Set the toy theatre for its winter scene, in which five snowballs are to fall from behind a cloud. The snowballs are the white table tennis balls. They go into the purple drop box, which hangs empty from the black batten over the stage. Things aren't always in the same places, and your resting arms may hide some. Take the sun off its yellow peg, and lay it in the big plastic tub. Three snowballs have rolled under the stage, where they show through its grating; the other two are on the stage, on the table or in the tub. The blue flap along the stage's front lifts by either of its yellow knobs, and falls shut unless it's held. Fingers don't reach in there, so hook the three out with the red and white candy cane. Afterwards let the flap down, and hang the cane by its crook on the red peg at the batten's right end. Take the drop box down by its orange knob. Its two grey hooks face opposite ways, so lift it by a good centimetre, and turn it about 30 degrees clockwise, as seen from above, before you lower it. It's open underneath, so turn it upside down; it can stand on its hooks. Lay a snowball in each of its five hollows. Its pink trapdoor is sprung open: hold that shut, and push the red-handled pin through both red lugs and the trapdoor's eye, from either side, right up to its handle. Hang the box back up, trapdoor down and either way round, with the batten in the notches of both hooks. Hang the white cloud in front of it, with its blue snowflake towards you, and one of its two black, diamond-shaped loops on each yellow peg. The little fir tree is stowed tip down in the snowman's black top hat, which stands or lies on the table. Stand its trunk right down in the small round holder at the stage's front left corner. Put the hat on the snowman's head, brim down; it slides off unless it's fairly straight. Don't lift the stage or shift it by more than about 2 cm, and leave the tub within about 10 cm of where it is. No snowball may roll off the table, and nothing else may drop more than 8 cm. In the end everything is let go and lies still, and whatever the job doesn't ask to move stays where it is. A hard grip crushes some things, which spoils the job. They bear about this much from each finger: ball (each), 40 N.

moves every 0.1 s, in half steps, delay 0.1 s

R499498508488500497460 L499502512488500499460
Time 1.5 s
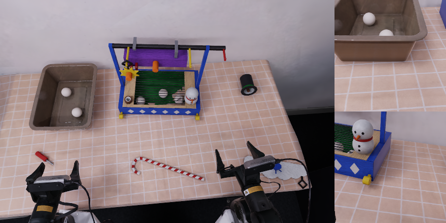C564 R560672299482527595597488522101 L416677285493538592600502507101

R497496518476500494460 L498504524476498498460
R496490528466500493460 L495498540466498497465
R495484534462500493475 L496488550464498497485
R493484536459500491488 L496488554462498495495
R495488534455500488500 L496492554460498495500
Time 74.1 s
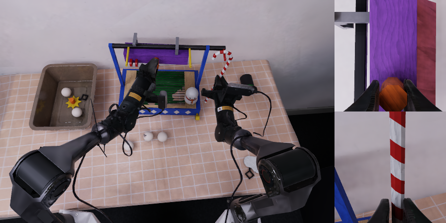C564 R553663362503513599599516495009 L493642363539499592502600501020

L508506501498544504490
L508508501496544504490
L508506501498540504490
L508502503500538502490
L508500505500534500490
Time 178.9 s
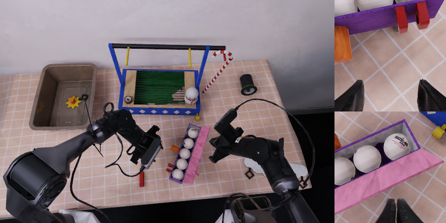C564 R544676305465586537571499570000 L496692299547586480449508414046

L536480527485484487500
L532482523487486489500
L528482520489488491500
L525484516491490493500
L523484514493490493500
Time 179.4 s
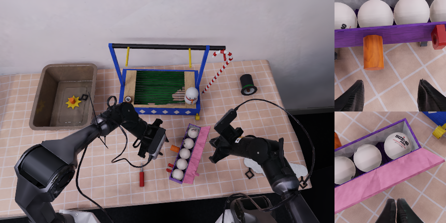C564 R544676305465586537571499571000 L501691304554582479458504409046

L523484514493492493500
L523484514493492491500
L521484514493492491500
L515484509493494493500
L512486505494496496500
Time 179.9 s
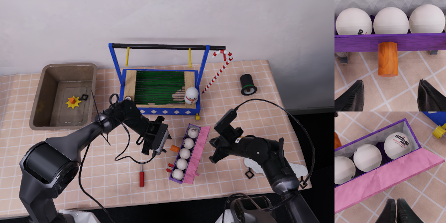C564 R544676305465586537571499571000 L504690306557579479463502407046

L510486503496498496500
L508486501
L508486501
L508488503
L508490503
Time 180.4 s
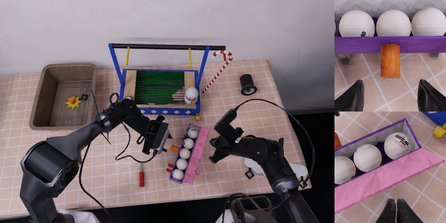C564 R544676305465586537571499571000 L504690307558579478463501407046

L504494500
L502496500
hold
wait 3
R498514502 L512514497
R496524504 L521526494
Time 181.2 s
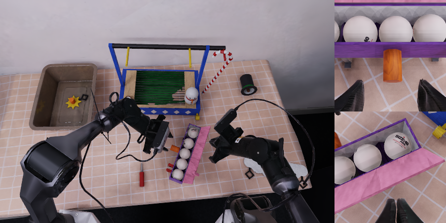C564 R544676305465586537571499571000 L505689307559578478464501407046

R494526506 L523528494
R494524506 L523528494
R494522504 L520524496
R494520504 L516522495
R494518502 L514520495
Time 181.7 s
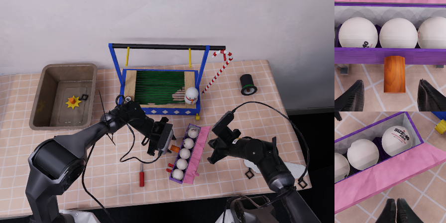C564 R543682305466586537571498571000 L509693306559577477465499406046

R494516504 L512518495
R494510502 L508514497
R494504502 L508516497
R496500502 L510518495
R496498502 L510518495
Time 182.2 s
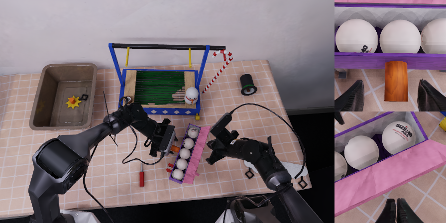C564 R543685305466587536571498571000 L510695305559577478465500406046

L508514495
L504510496
L502508498502500500492
L502508498502500500492
L500508498502500502485
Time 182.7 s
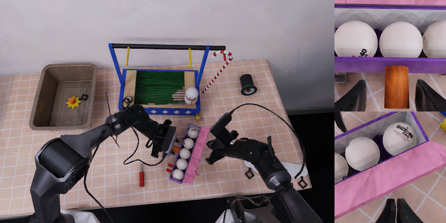C564 R543685305465586536571499570000 L511696305559577478465500406040

L500508498502500502485
L498506496502500502485
L498504498502500502485
L498502502502500500487
L498502502500500500488
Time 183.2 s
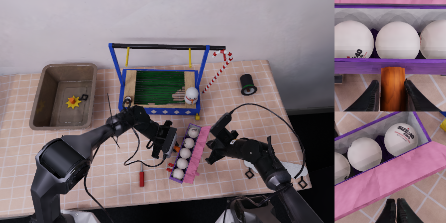C564 R543685305465586536571499570000 L512697305559578478465501407020

L498502502500500500492
L498502502500500500492
L498502502500500500492
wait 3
R489488509
R478476520
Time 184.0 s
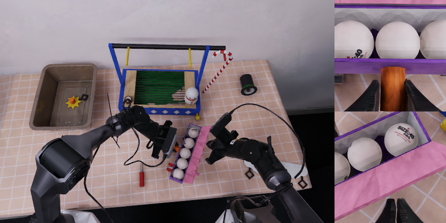C564 R542685305465586536571499571000 L512697305559578478465501407020

R466472525
R460478525
R456492523
R456502523
R470504518
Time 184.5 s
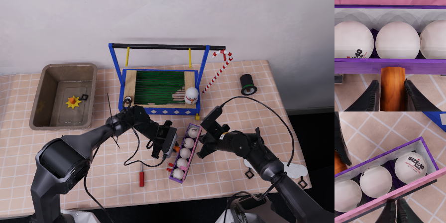C564 R534682309465587535570500571000 L512697305559578478465501407020

R479512514
R481516513
R483520513
R489516511
R495516508
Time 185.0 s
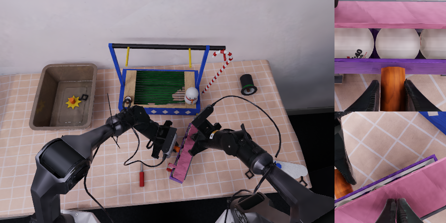C564 R529685312465587536571500571000 L512697305559578478464501407020

R498518502
R500522500
R500524500
R500524498
R500520496
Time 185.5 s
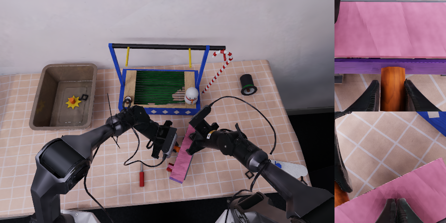C564 R527687313465586537571499570000 L512697305559578478464501407020

R502514496
R504512494
R505512492
R505512492
R505512492
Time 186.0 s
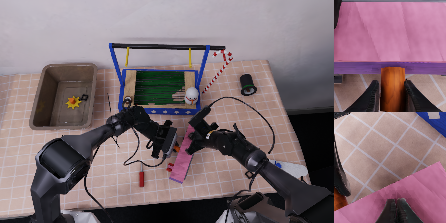C564 R527688314465586538571498570000 L512697305559578478464501407020

R505510492
R505510492
R505510492
R505510492
R505510492
R505510492
R505510492
R505510492
R505510492 L500500500500500502521
R505510492 L500500500500500500521
R505510492 L500498500500498500513
R505510492 L502490500
R505510492 L504488502
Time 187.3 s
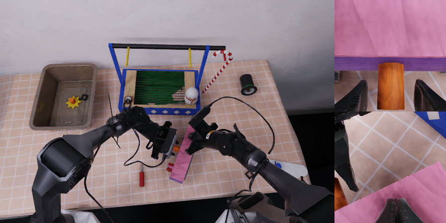C564 R527688314465586538571498570000 L511699304558578478464500407040

R505510492 L504488502
R505510492 L502488502
R505510492 L479464506500498500500
R505510492 L457440513500496502500
R505510492 L442450495493486511492
R505510492 L440472477486476521492
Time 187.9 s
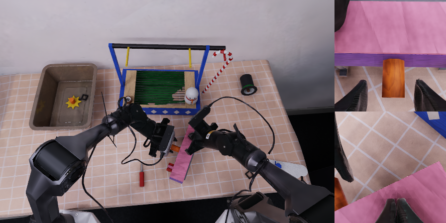C564 R527688314465586538571498570000 L508692306559578480467501406038

R505510492 L445498459480470526500
R505510492 L450508452478466528500
R505510492 L456512454482464529500
R505510492 L459512457484464529500
R505510492 L463512461484464529500
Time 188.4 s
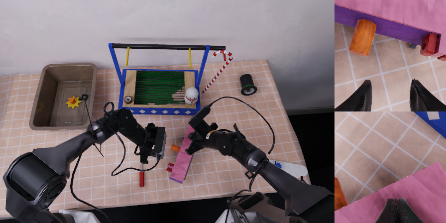C564 R527688314465586538571498570000 L497690298549586482489486402033

R505510492 L465512463484464529500
R505510492 L469510465486462529500
R505510492 L470510468488462527500
R505510492 L474510470490460527500
R505510492 L476510472492460527500
